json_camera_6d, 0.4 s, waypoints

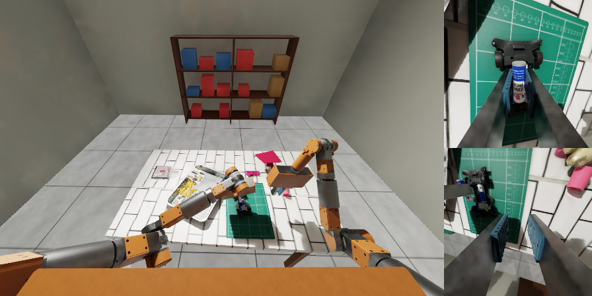R 252 204 697, -20 73 65, 97 8 21, 24. L 90 249 774, 19 56 80, 97 -25 -6, 13. Base. Camera 753, 0 -75 -66
{"right": {"position": [0.252, 0.204, 0.697], "rotation": [-0.102, -0.677, 0.729, 0.973, 0.083, 0.213], "gripper": 0.024}, "left": {"position": [0.090, 0.249, 0.774], "rotation": [-0.163, -0.790, 0.591, 0.968, -0.245, -0.061], "gripper": 0.013}, "base": [0.000, 0.000, 0.000]}

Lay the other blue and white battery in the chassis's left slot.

{"right": {"position": [0.252, 0.203, 0.697], "rotation": [-0.102, -0.677, 0.729, 0.974, 0.083, 0.213], "gripper": 0.022}, "left": {"position": [0.092, 0.254, 0.775], "rotation": [-0.164, -0.787, 0.595, 0.967, -0.248, -0.062], "gripper": 0.007}, "base": [0.000, 0.000, 0.000]}
